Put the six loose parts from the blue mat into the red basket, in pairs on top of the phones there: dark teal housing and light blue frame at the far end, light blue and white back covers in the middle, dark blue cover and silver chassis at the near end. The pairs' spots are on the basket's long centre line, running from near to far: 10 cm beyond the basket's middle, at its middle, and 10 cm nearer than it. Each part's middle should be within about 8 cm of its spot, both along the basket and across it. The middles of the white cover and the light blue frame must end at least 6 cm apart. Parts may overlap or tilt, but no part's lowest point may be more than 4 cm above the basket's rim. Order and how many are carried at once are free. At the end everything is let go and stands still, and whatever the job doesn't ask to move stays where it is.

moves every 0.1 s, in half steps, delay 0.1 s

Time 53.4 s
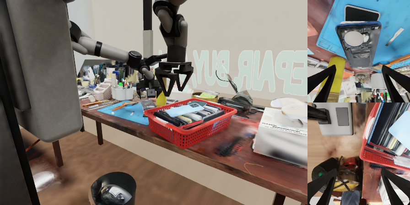C518 R516535382498600499559502581089e531447308 L492566475496592539401501486089e413485430

L497512502
L497512502
L496510505498496501500
L499506506
L501506504500494500500
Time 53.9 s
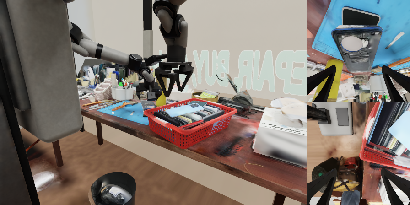C518 R516535382498600499559502581089e531447308 L491569475494592539401500484089e414487429

L501506504e503514493
L498508504
L495510504500496500500
L497510500
L498510501
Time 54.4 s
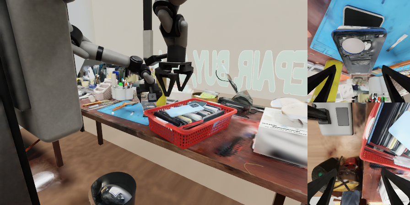C518 R516535382498600499559502581089e531447308 L492571475493592539402501481089e415490428

L498508504500496500500
L497506507
L497502507
L499498506
L499498506
